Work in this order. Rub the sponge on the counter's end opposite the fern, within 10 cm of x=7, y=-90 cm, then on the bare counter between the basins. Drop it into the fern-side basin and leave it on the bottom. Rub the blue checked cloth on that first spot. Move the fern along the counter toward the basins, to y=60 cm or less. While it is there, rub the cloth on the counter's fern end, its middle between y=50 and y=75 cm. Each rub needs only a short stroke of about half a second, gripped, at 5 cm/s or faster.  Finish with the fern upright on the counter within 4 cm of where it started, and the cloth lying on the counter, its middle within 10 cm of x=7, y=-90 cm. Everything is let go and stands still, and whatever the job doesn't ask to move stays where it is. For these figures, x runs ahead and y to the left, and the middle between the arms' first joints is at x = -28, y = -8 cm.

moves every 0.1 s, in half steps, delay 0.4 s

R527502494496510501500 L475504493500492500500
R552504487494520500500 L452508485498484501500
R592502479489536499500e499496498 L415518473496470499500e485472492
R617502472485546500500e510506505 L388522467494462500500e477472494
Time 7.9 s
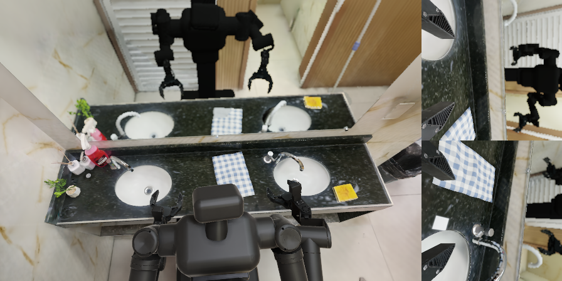C560 R579779351474556578595500532108e577737217 L443778346512525596599500488108e433728206

R640504465482552497500 L380528461492460500500
R647502469482556497500 L371524459494456500500
R642502481487558498500e531582576 L365524461494454500500e494498500
R639502492491560498500e535592604 L364524463494454500500e473504506
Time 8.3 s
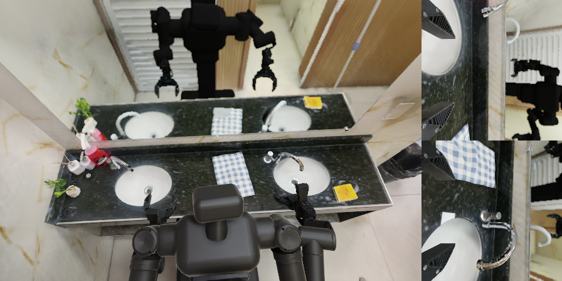C560 R592781347488562578599503512108e576739218 L430780343496526596600499504108e434725205

R627514500492562502500 L370524478496462501500
R613514516499562504500 L365524488499462502500
R603524524502566506500 L359524504499464502493e449554532
R602534522500570506500 L363524518501468502493e425554543
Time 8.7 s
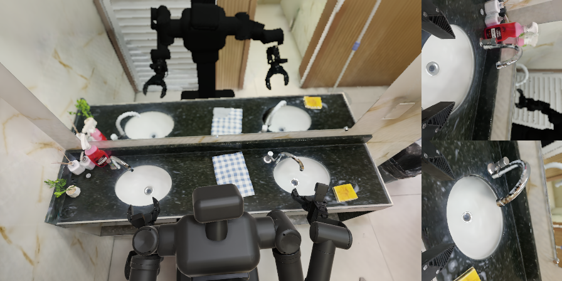C560 R620785339520573566596501471108e579751230 L403785334466531589593498537108e434724205

R595540524500570508500e529510554 L367522529501474504490
R581540526500562508500e537498541 L365524530501472504493
R577542513495556506500 L363520530503472503492
R576538517498554507500 L363520530502472501495e450562571
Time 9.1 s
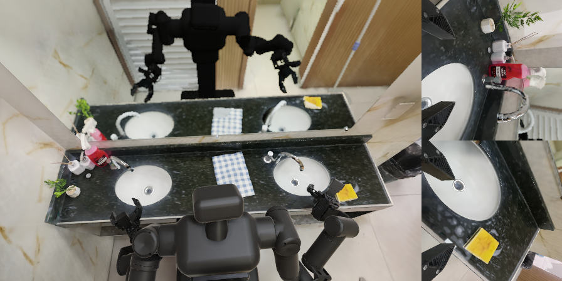C560 R644789339546575548573499432108e583765251 L376792332443533575580499561106e428733209

R561526522500542506500 L368520527501472502493e451556575
R544518520501532504500 L375518529501474504495
R522508512501516502500e513496523 L404516522502480501495
R503502510e510494499 L428510517502486501500
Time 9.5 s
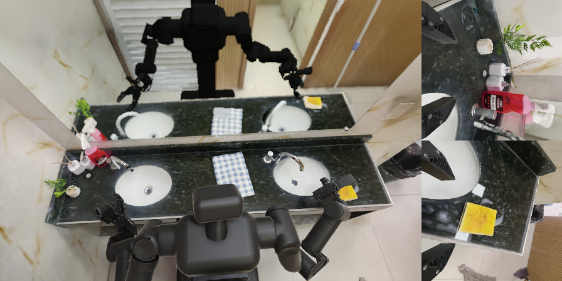C560 R663797341559578521534500406108e587768264 L348798337429532562566500575095e418746221

L462504507500492500500
L486500502
hold
hold
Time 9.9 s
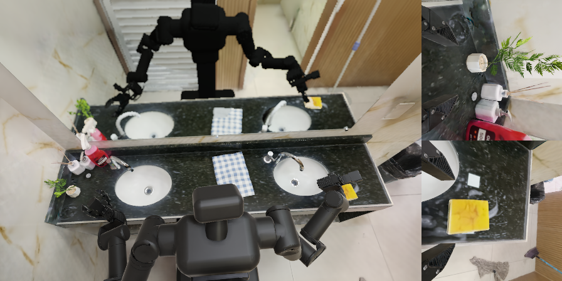C560 R670799344561579510516501401108e589769274 L326802342419531550553500585089e411755234

hold
R517518495
R535538490
R544552487500500500500
R548556492
R541552498
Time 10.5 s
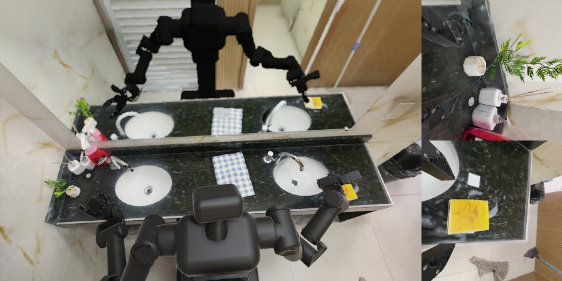C560 R671800344560579510516500401108e590768274 L323802342418531548551500586088e409756237

R536548502
R520528503498498499462
R504508501498498501462
R501498502500500500467
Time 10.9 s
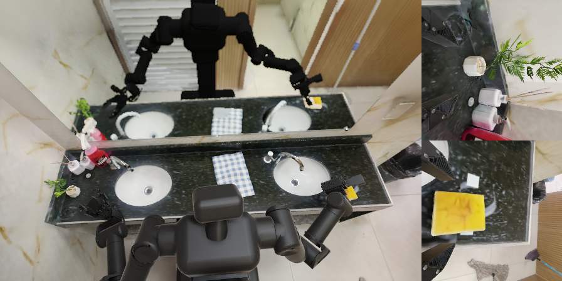C560 R680810343560579511517501401108e593767272 L323802342418531548551500586088e409756237

R502498499500500500483
R500502500500500500493
R500502500500500500493
R500500500500500500493
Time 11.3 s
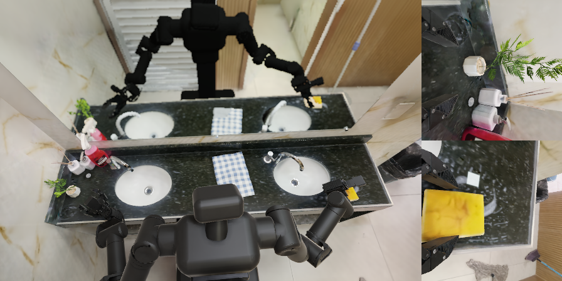C560 R683815343560579511517500402082e595765273 L323802342418531548551500586088e409756237

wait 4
R514490519
R528478538
R553472572502488499490
R573470597502478499490
R588476607499470498490
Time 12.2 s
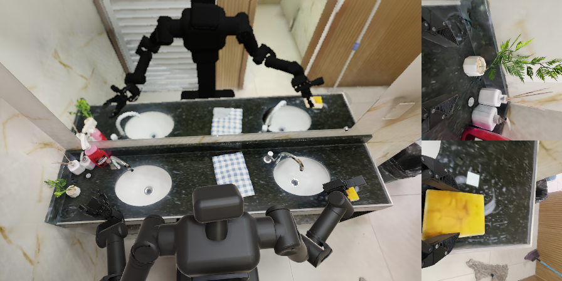C560 R684815344560579511517500401078e596765274 L323802342418531548551500586088e409756237

R592486614499464498490
R586492600498466499490
R581490589498470499490
R551504558499480498490
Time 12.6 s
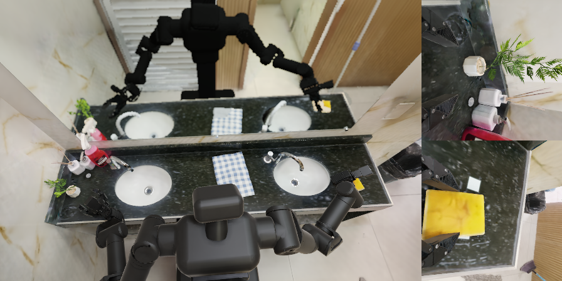C560 R695811359558579518528501404078e607756285 L323802342418531548551500586088e409756237

R526514532499490498490
R495524504
R472518491
R468516470
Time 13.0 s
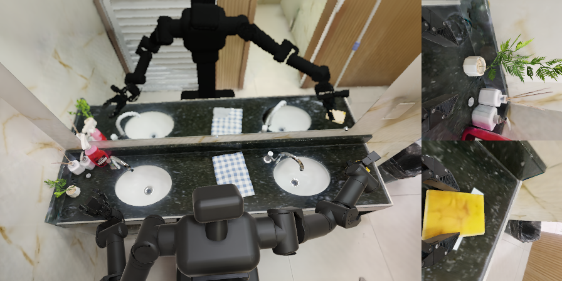C560 R710812378553579531551501414077e618737304 L323802342418531548551500586088e409756237

R463512461
R459512460
R457514461
R457514461
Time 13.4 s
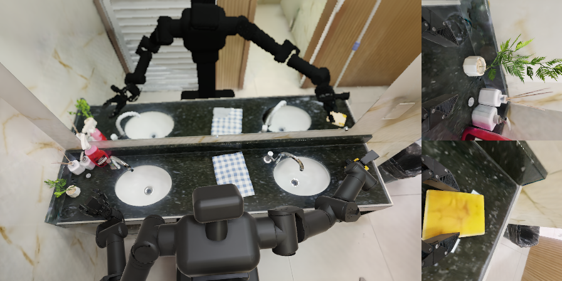C560 R709814380552578533553501415077e618736306 L323802342418531548551500586088e409756237

R455514461
R455514461
R454514464
R454508464
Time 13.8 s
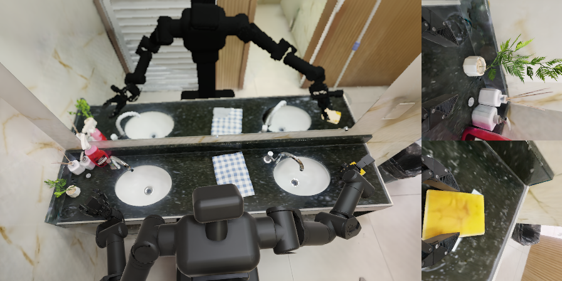C560 R702814374553578533553501415077e617744292 L323802342418531548551500586088e409756237

R452502466
R438474466499496502490
R426446468
R410442472501474498490e470516428
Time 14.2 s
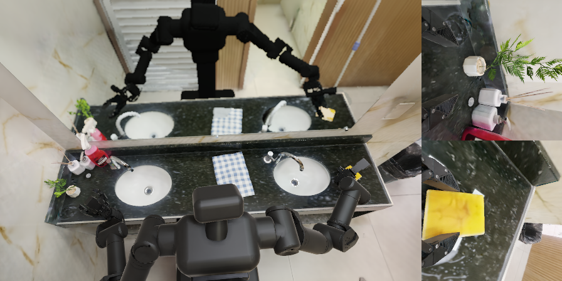C560 R694814368553578533553500415077e614749282 L323802342418531548551500586088e409756237

R390454474501452498490e478498406
R390474466499442498490
R395484469499438498490
R397494464497438497490
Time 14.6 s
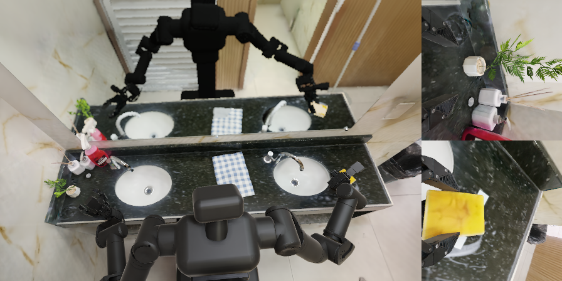C560 R680808362550579535557501418077e610753270 L323802342418531548551500586088e409756237

R395496464497438497490
R396494466497438497490
R394496467495436497490
R384496468495436497490
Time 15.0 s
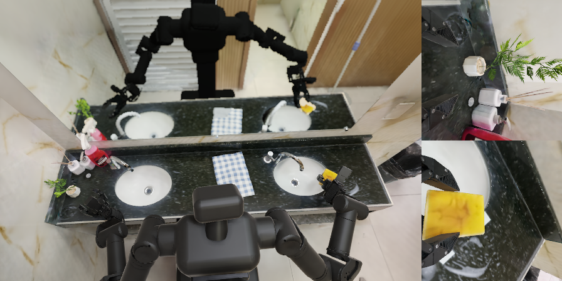C560 R656803359531578554586502449077e608748252 L323802342418531548551500586088e409756237

R374496469497436497490
R363500476498444499490
R354506481496452501490
R347504489498460501490
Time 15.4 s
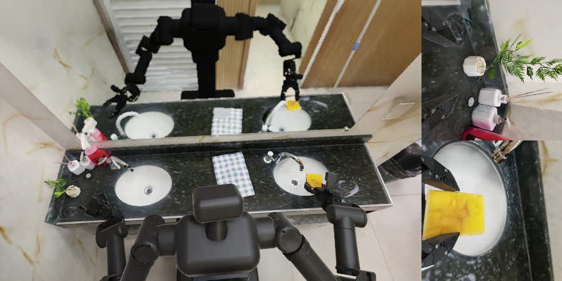C560 R634801354504578562600501492077e609733237 L323802342418531548551500586088e409756237

R346504496498466501490e507500510
R345504498499468502490e515512523
R345500504501468502490
R344500502501468502490
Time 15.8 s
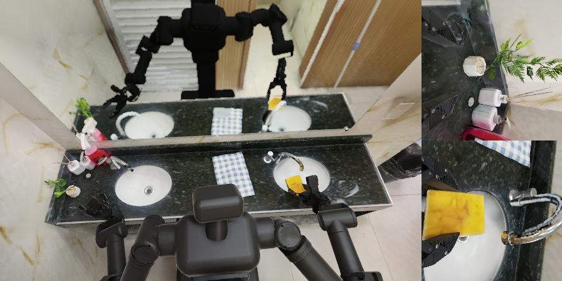C560 R608800350483579559596499529077e611723233 L323802342418531548551500586088e409756237

R344498502501468502490
R344498501501468502490
R342496503501466504490
R342496503501466504490
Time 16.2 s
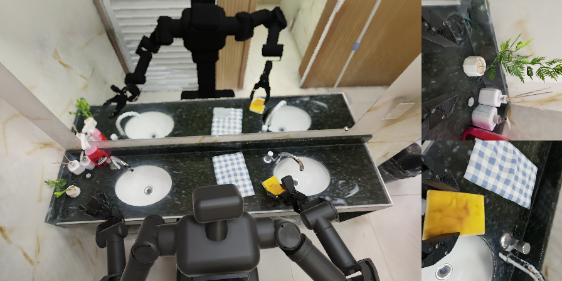C560 R578802350471579553587499549077e614724239 L323802342418531548551500586088e409756237

R347496504502468501490
R345494504502466501490
R345492506502466501490
R343490511505468503490
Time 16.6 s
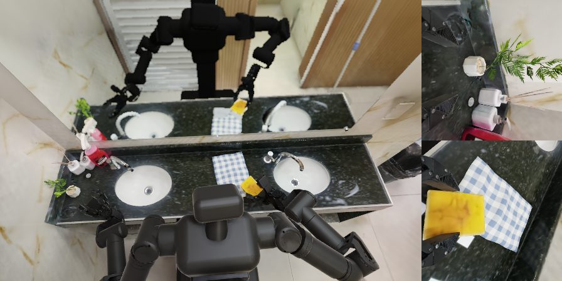C560 R548803350460580545575500566077e620732257 L323802342418531548551500586088e409756237

R341486512504468505490e399588622
R371502507503478503490e417554600
R397518505502484501490
R418538497500490500490
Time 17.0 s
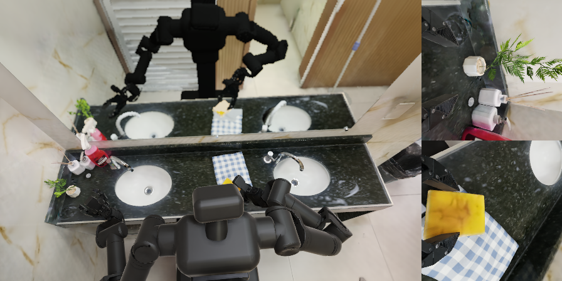C560 R519804349452580535559500580077e614749283 L323802342418531548551500586088e409756237

R430548496
R437550492
R443546490e468512518
R445526491e465510521
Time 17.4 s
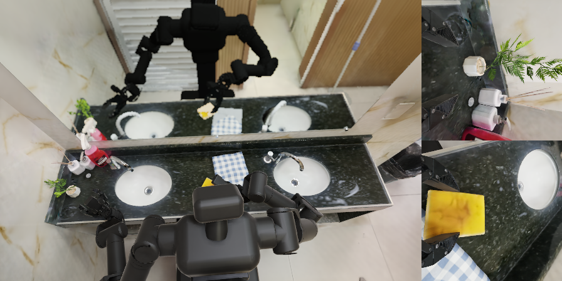C560 R495806351446579530548500588077e597762300 L323802342418531548551500586088e409756237

R450514492
R448510486
R450510486
R450510486
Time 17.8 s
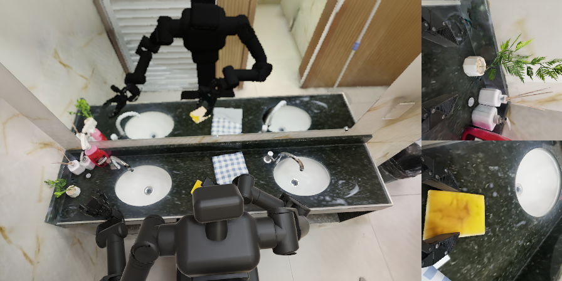C560 R482814351445578530547499588077e588766303 L323802342418531548551500586088e409756237

R450508486
R450508486e458504521
R450510486e463500523
R453510489
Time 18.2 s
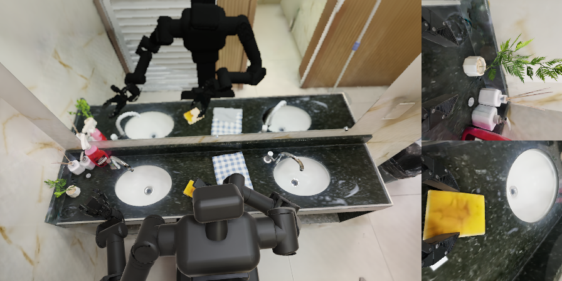C560 R472815351445578530547499588077e578769306 L323802342418531548551500586088e409756237

R452508487
R473508487
R492510488e498496509
R503510491e509496508
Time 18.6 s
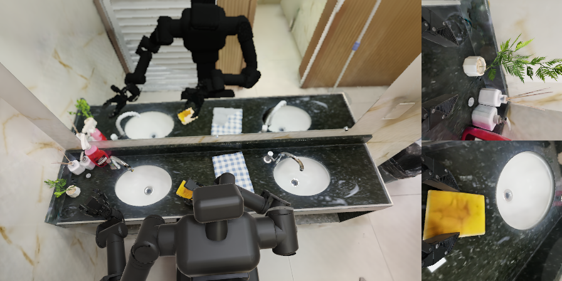C560 R461815350445578530547499588077e569770309 L323802342418531548551500586088e409756237

R504508493
R504508493
R504508493
R504508493
